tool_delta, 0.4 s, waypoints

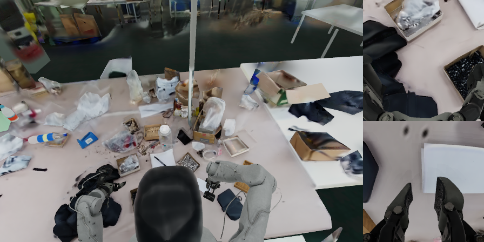R 176 1208 505, 0 100 0, -88 0 47, 32. L -433 1040 482, 14 61 78, 98 2 -19, 120. Camera 1230, -2 73 68, 100 3 0

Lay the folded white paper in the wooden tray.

R501500509500500500499
